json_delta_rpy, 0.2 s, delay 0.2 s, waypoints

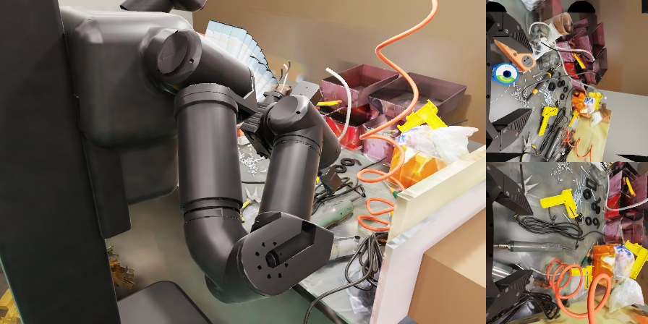R 273 -233 127, 58 7 -81, 14 -99 1, 108. L 367 265 195, 60 -61 -52, -67 -74 8, 108. Camera -332 -764 602, 54 70 -47, 79 -61 0

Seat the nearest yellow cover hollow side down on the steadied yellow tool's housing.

{"left": {"position": {"x": 0.9, "y": -114.0, "z": -20.0}, "rotation": {"roll": 1.7, "pitch": 1.0, "yaw": -12.9}}}
